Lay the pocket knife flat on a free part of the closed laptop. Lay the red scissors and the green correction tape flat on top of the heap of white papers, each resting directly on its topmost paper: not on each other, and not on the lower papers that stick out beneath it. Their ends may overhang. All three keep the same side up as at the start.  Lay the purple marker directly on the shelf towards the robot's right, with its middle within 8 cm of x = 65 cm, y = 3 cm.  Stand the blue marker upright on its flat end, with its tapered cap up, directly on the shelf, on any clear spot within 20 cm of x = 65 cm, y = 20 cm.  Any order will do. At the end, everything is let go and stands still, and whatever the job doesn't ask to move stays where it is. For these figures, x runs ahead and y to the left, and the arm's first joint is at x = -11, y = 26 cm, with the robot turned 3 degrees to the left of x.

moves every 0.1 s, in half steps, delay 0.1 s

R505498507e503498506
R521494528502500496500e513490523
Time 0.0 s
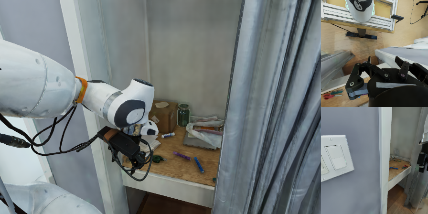C525 R458629387472596496417478551088e424523291

R549488561505500491500e527480551
R579482602508498486500e545468586
R607482638510496481500e566462622
R629488670510496478500e584462657
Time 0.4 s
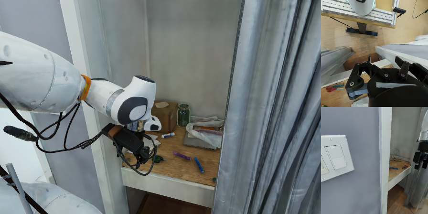C525 R465627395477597501416480551088e426522296

R647500695511494476500e599470683
R657516715512492474500e608486704
R660534725512492474500e614506714
R617534666505492482500e587514663
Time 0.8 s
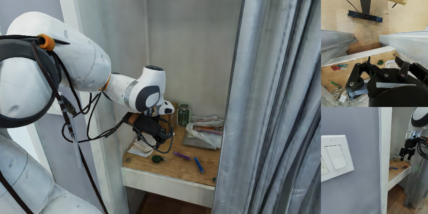C525 R484626421491599510413487548088e437518316

R615544667507492483500e586530660
R617550670510492481500e583546654
R623554680514490478500e583560654
R617562675514490478500e580570650
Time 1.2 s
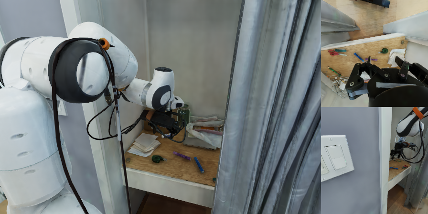C525 R501632445500599516411493545088e449521339

R604566656512490482500e573574635
R585558628509492484500e559570609
R561540592506494489500e542554577
R541518559504496493500e525534546
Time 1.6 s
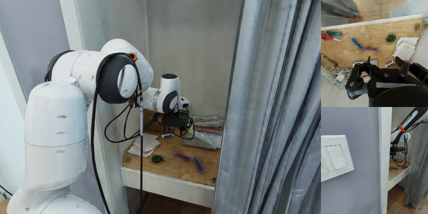C525 R514642465508597522409498542088e458529356

R525500534503496495500
R517490518
R514488512
R511490508
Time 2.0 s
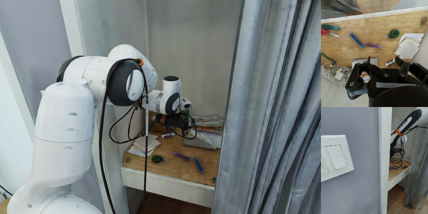C525 R516644470509597523409499541088e461533360

R510492507
R509494505
R507498504
R504500502
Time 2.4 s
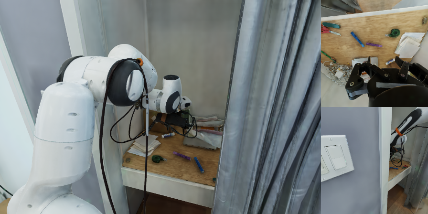C525 R517643471510597524408500540088e461533360

hold
hold
hold
hold
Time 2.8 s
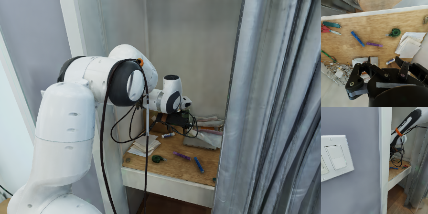C525 R518643471510597524408500540088e461533361

hold
R507504490497508501500
R516510484496518500500
R530520471493532501495
R540530460491544500495
R544534453491550500493
R542536452489554499500
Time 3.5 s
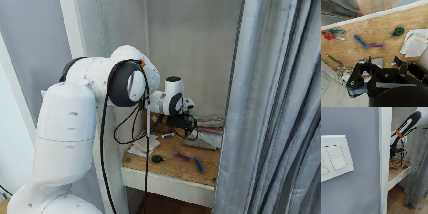C525 R523646468514597520415501552082e462534362

R540536451490556497494
R540534451491556495500
R540534451491556495492
R541534449494556494500
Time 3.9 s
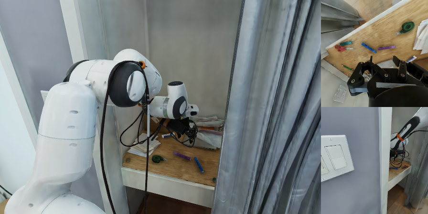C525 R531652461520597512431505572074e462536364

R543532450495556493494
R544532449495556493500
R543534450496556491494
R543534450495556488500
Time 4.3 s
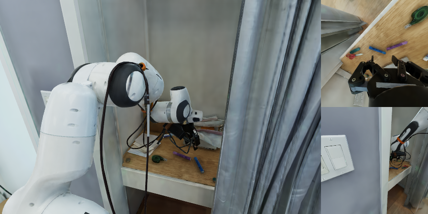C525 R538657453525597504453509588067e462538367

R543534450496556486493
R544532453497556485500
R545532454499556486494
R545532454500556484500
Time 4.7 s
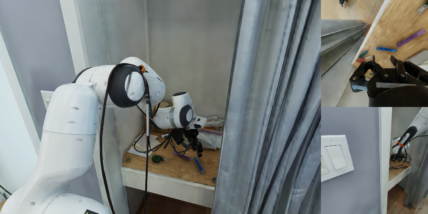C525 R545662446531595495478512597059e461540370

R548532453501556482494
R548532453502556480500
R548532453502554479494
R549532456502554479500
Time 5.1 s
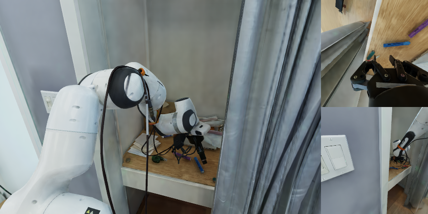C525 R552668439535593487506512599052e461544375

R549532456503552477494
R546530461503548477500
R536522472503538481500
R530518478505532482500
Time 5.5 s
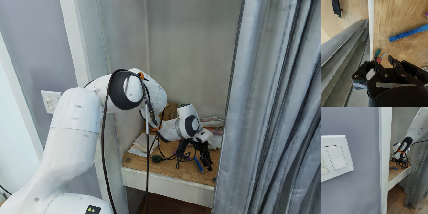C525 R559673432540589478530509595045e460549379

R527514480504528484500
R524512481505524487500
R520510484505522487500
R517508486506520489500
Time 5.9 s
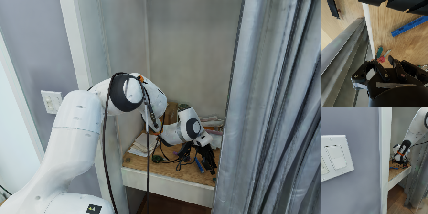C525 R563675429543586474542506591045e460553382

R513508489506518489495
R512508491505516491495
R511508488505516491500
R510508490505516491500
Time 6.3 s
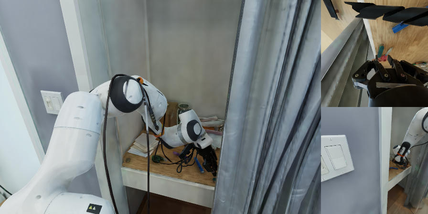C525 R565676427545585472548504588040e459555384

R506504494506512494500
R503502499505508496500
R500500500504506497500
R498500499505506498500
